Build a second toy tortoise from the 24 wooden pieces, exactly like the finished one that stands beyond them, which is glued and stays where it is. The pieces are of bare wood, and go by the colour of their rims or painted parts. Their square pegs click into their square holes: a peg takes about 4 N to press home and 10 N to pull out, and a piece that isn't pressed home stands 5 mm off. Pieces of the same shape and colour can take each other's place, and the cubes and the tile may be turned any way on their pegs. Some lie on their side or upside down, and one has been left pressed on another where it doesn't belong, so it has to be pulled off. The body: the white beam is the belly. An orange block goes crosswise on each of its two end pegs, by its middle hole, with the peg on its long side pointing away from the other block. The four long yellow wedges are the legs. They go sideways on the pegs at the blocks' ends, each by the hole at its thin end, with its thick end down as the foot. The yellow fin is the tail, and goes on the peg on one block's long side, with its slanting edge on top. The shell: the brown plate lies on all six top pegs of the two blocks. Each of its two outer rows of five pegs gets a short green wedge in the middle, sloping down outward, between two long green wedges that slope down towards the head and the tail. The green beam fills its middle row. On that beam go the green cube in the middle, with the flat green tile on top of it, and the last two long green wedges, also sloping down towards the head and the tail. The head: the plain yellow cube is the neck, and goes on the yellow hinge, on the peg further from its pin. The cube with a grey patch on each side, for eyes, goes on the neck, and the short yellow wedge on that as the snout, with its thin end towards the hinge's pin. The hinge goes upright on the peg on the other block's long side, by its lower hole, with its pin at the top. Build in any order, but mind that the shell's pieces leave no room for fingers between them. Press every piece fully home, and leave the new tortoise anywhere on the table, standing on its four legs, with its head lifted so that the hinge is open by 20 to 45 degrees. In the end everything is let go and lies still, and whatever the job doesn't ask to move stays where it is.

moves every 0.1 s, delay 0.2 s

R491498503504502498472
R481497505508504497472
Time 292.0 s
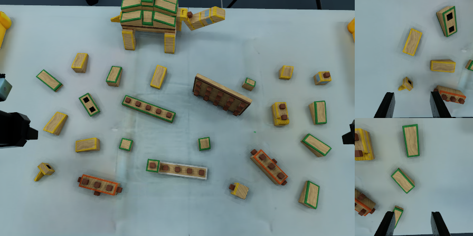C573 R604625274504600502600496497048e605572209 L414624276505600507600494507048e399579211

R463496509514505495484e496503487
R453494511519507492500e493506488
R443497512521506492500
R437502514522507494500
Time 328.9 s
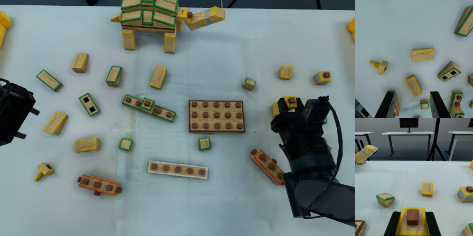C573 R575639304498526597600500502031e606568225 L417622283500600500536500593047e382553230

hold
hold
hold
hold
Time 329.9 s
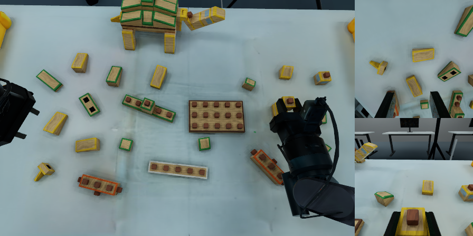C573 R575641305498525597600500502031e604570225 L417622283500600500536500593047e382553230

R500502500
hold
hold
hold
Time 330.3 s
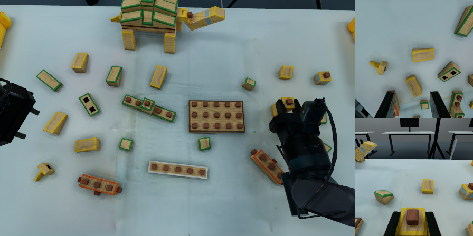C573 R575642304498525597600500502031e604570225 L417622283500600500536500593047e382553230

R500503500
R500506501
R500507501
R500507500
R500506499
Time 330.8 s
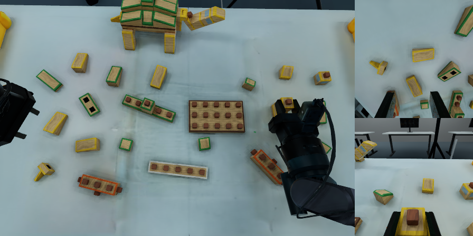C573 R575643305498525597600500502031e603571226 L417622283500600500536500593047e382553230

R500503499
R500501499
R500500499
hold
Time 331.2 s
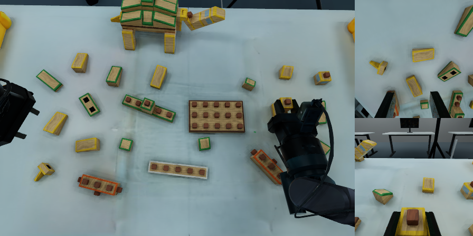C573 R575644305498525597600500502031e602572226 L417622283500600500536500593047e382553230

hold
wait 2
R501501499499500500517
R501501499499500500517
R501500500500500500515
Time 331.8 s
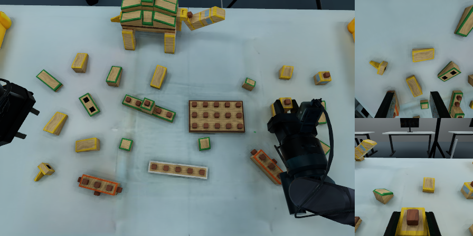C573 R575644305498525597600500502032e602572226 L417622283500600500536500593047e382553230

hold
hold
hold
hold
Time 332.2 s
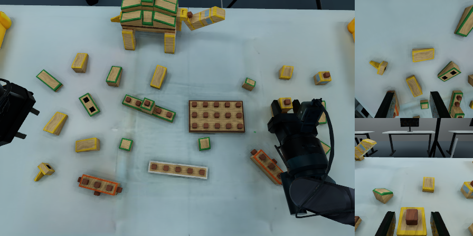C573 R575644305498526597600500502047e602572226 L417622283500600500536500593047e382553230

R500492493
R500483487
R504473494492501500500
R507466504486502500500
R510473526479503501500
R506487528482501502500
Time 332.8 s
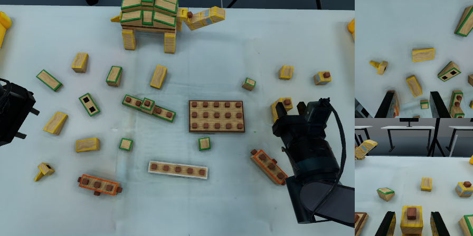C573 R576637302499533594600500501047e609564225 L417622283500600500536500593047e382553230

R506488535483501501500
R505494527482501501500
R505497535482502501500
R504503529484502501500
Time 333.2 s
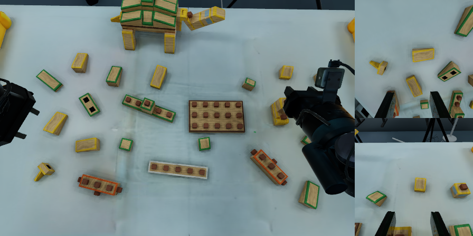C573 R580633311501559581600501498047e614550234 L417622283500600500536500593047e382553230

R506505532484502500500
R504505529484501501500
R503510532485502501500
R503519528484502501500
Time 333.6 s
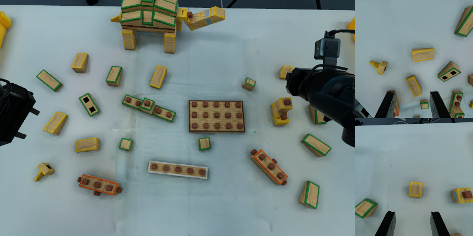C573 R583636322503579562600501495047e610542247 L417622283500600500536500593047e382553230

R500513519490501500500
R500507516495501500500
R499510512494501501500e484509512
R499506507496501500500e490507506
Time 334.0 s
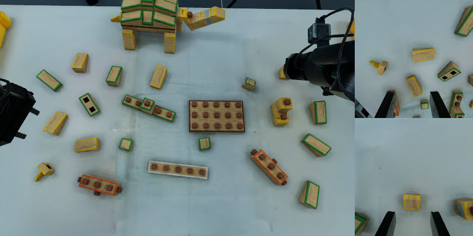C573 R585642330504589546600500492047e601541259 L417622283500600500536500593047e382553230

R498501504
hold
hold
hold
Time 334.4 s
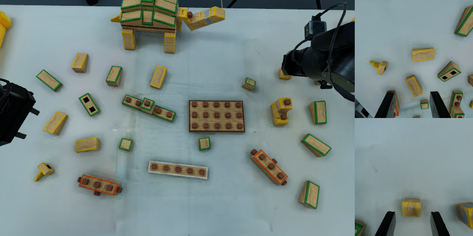C573 R585644332504591542600500491047e597543262 L417622283500600500536500593047e382553230

hold
R497507501500501501500
R497514502500503501500
R497520502
R498522503
R499519502
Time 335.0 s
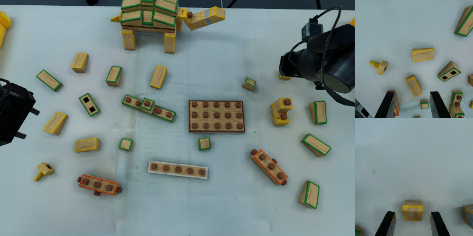C573 R585648333504591542599500489047e595546262 L417622283500600500536500593047e382553230

R500515501
R500507501
R500502500
hold
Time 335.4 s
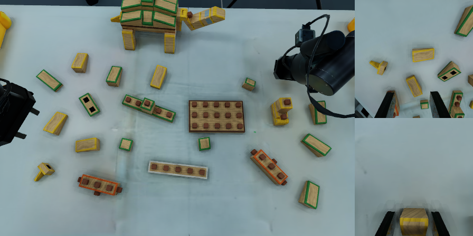C573 R584654334504591542599500489047e591551263 L417622283500600500536500593047e382553230

hold
R500500500500501500460
R500500500500501500460
R500500500500500500466
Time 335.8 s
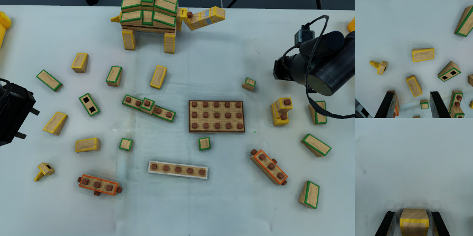C573 R584654334504591542599501488040e590552263 L417622283500600500536500593047e382553230

R500500500500500500470
R500500500500500500470
R500500500500500500470
hold
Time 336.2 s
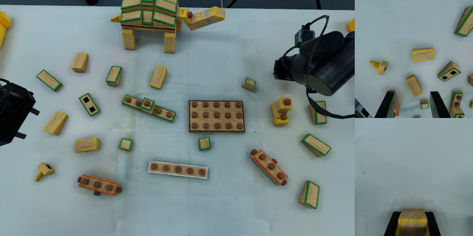C573 R584654334505591542599500488031e591551263 L417622283500600500536500593047e382553230

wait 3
R500489500
R500478500
R513468501501498500490
R525464499501496500490
R545469496501495500490
R555476493500493500490
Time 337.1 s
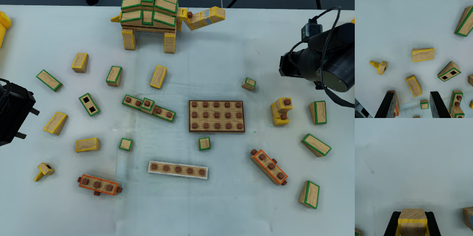C573 R587646333503591542600501491031e596545262 L417622283500600500536500593047e382553230

R556488492500494499490
R548495494501495500490e515510480
R528507496
R512515497
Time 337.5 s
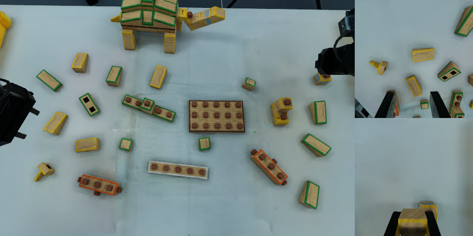C573 R606638331499591542600500503031e605539256 L417622283500600500536500593047e382553230

R499511498
R500503500
hold
hold
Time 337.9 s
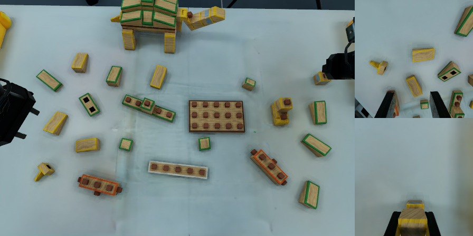C573 R611641330498591542600500503031e605544253 L417622283500600500536500593047e382553230

hold
hold
R500503498
R501506497499499500490
R501507498
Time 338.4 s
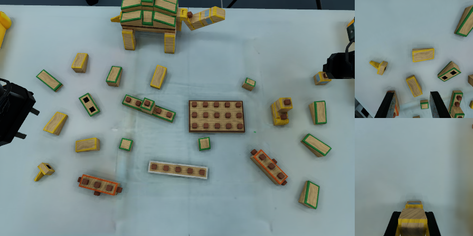C573 R611641330499590543600500503031e605544253 L417622283500600500536500593047e382553230

R500506499
R499505500
R500504500
R500504499
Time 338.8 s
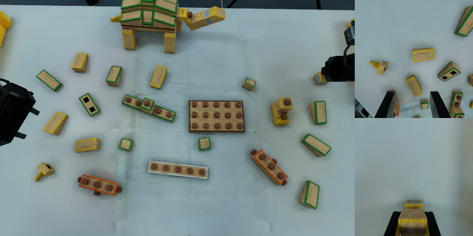C573 R611644329498591542600500504031e604546253 L417622283500600500536500593047e382553230

R500503500
hold
hold
hold
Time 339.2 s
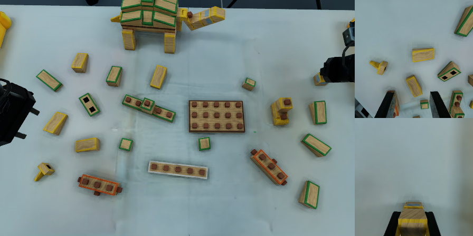C573 R611645329498591542600500504031e604547253 L417622283500600500536500593047e382553230

hold
R500503500
R500506500
R500508500
R500507500
R500505499
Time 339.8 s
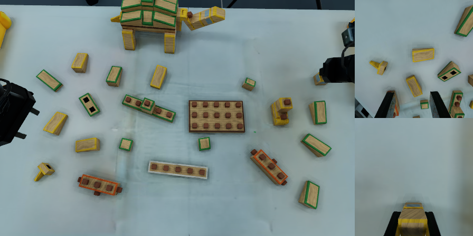C573 R611646329498591542600500504031e603548253 L417622283500600500536500593047e382553230

R499505497
R499503496
R499502496
R499502496
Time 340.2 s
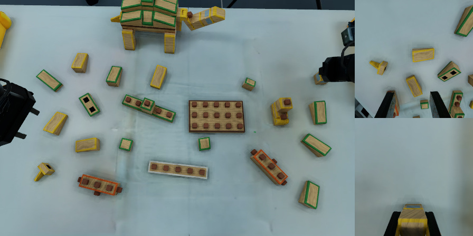C573 R612646330498590543600500503031e602550254 L417622283500600500536500593047e382553230

R499502496
R500502497
R500502497
R500502497
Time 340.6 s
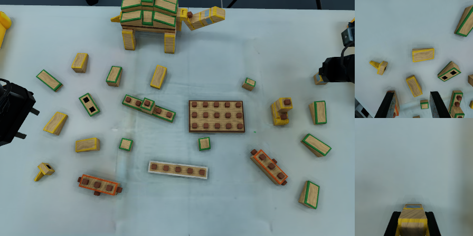C573 R612646330498590543600500503031e602550254 L417622283500600500536500593047e382553230

R500502497
R500502497
R500502498
R500502498
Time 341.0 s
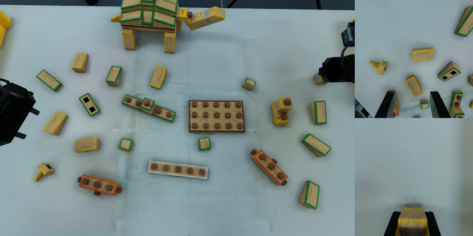C573 R611646330498590543600500503031e602550254 L417622283500600500536500593047e382553230

R500502498
R500502498
R500502498
R500502498
R500493498
R500483497
R495470497
R489462497
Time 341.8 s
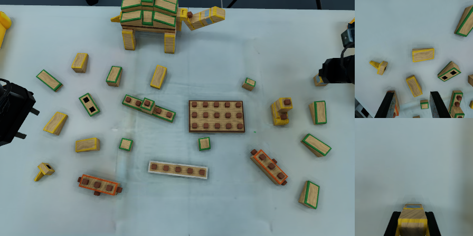C573 R611646328498591541600501503031e604547253 L417622283500600500536500593047e382553230

R476464489
R481477491
R472477486
R462473478501500500490
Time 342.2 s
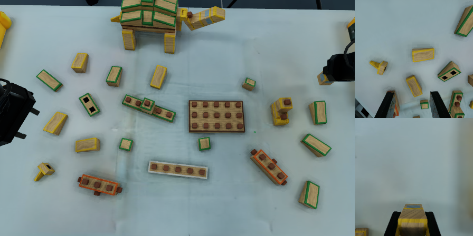C573 R605634324499591541600500503031e610533251 L417622283500600500536500593047e382553230

R450471473
R452476474501499501490e509491486
R455480475e506497490
R463491477
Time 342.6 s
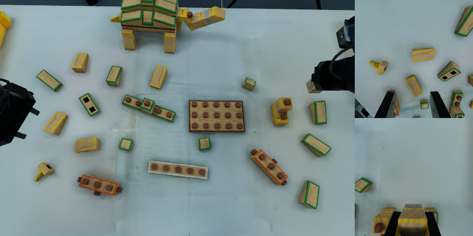C573 R589626314499592540600500502031e613525247 L417622283500600500536500593047e382553230

R469498482500500500490
R482506491
R491510499
R499507502
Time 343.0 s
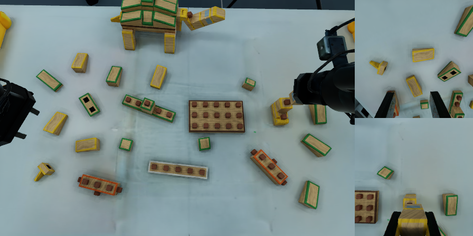C573 R577623305500592540600500501031e614526245 L417622283500600500536500593047e382553230

R499501502
R499498503
R499498503
R499498503
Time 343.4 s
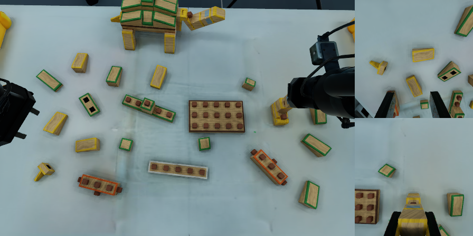C573 R575626304499592539600500501031e614528246 L417622283500600500536500593047e382553230

R499498503
R499498503
R500499502
hold
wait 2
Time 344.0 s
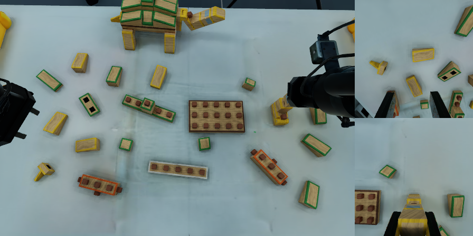C573 R575626305499592540600501502031e614528246 L417622283500600500536500593047e382553230

R500500501502500500490
R500501500505500500490
R500504498504500501490
R500506498
R501505500
R499504500
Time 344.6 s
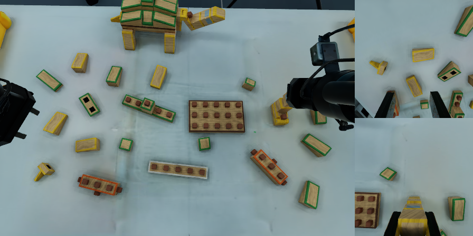C573 R574626305498590544600501502031e614529245 L417622283500600500536500593047e382553230

R499504499
R499505499
R500504500
hold
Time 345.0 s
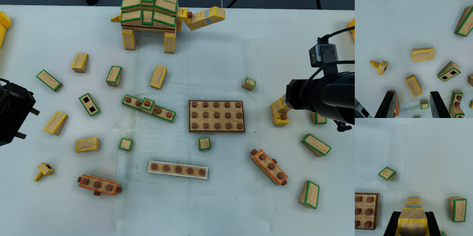C573 R575628305498589545600501502031e614530245 L417622283500600500536500593047e382553230

hold
hold
hold
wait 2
R500503500
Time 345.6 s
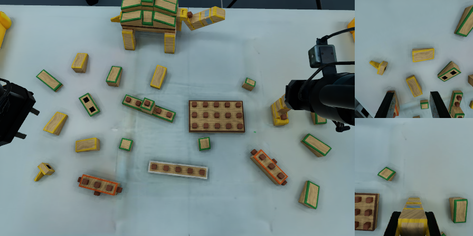C573 R575629305498589545600501502031e614531245 L417622283500600500536500593047e382553230

R500506500
R500507500
R500507500
R500505499
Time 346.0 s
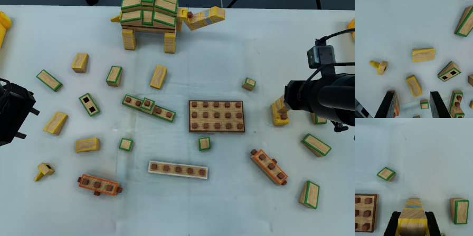C573 R575630305498589545600501502031e614532246 L417622283500600500536500593047e382553230

R500503498
R500502497
R500501497
R500501497
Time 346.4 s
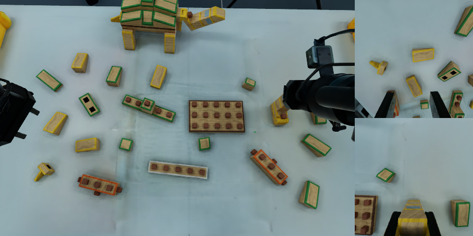C573 R575630306498589546600501502031e613533246 L417622283500600500536500593047e382553230

R500501497
R500501497
R500501497
R500501498
R500501498
R500501498
R500501498
R500501498
R500501498
R500501498
R500501498
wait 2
R500501499500501500517
R501501499500501500517
R500501499500500500515
R500498503
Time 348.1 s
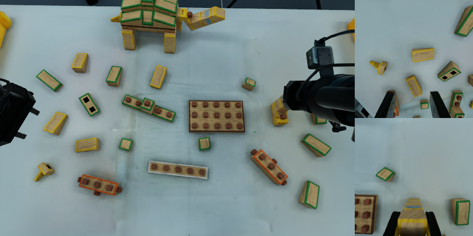C573 R575631305499589545600501501039e613532246 L417622283500600500536500593047e382553230

R500498503
R500498502
R500499502
R500488498
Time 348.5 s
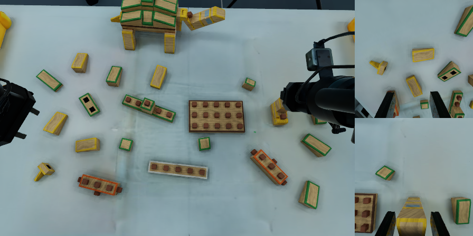C573 R575631305498589545600501501047e614532246 L417622283500600500536500593047e382553230

R500478495
R482478488495498499500
R463485480490496498500
R444498475488495499500
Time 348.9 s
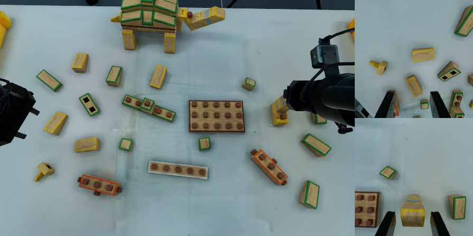C573 R574627304498589545600501501047e614530245 L417622283500600500536500593047e382553230

R438510473487495498500
R435518471486495499500
R436520472487495499500e461542526
R441523473487495499500e459543520
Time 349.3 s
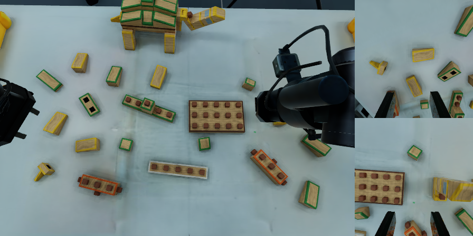C573 R553627293499596527600499507047e606535255 L417622283500600500536500593047e382553230

R442526471487496500500
R454525477489496499500
R462524482490496500500
R476518489493498500500
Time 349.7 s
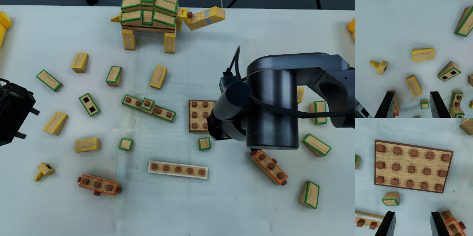C573 R529636283499600509599499513047e590550264 L417622283500600500536500593047e382553230

R483513491496499500500
R492507495
R497503497
hold
